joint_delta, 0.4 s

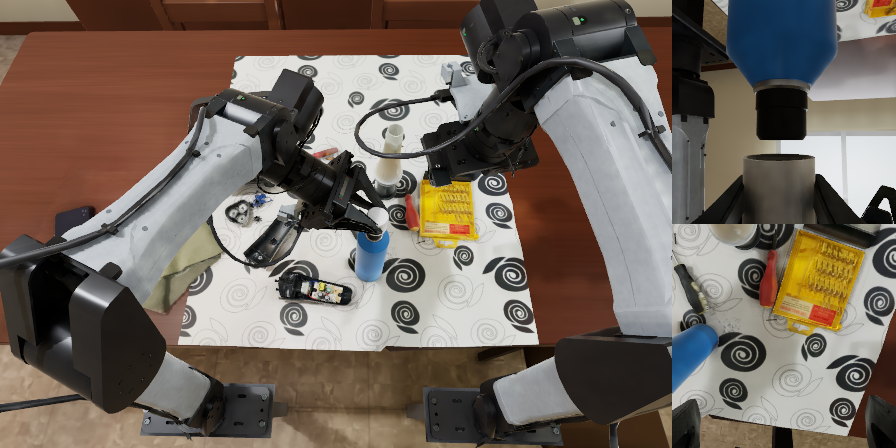R joints 14 95 106 -91 0 0, 305 -153 253, 18 4 -98, 24 -97 0, 83. L joints -24 96 83 -66 56 -104, 246 -33 218, -25 -80 -55, 96 -28 -2, 31. Camera 6 5 703, 43 3 -90, 2 -100 -2

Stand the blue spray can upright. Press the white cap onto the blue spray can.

R500500500500500500501 L499503462539498501469
